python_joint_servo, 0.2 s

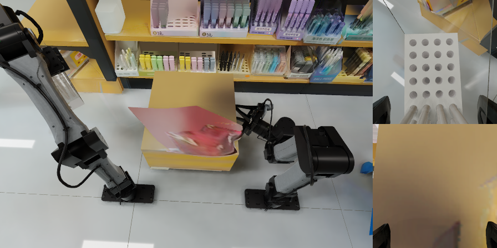R joints 2 90 10 83 -55 90, 290 -130 165, 55 83 3, 5 0 -100, 84. L joints 38 94 134 -94 0 0, 262 476 393, 47 36 -81, 61 -79 0, 76. Camera -166 40 857, 50 3 -87, 5 -100 0
right.servo_j([0.029, 1.577, 0.182, 1.448, -0.958, 1.572])
right.gripper.move(0.084)
left.servo_j([0.660, 1.637, 2.333, -1.636, 0.001, -0.004])
left.gripper.move(0.076)

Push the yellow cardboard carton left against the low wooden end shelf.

right.servo_j([0.078, 1.581, 0.188, 1.445, -1.058, 1.563])
left.servo_j([0.659, 1.628, 2.317, -1.618, -0.001, -0.004])
left.gripper.move(0.065)
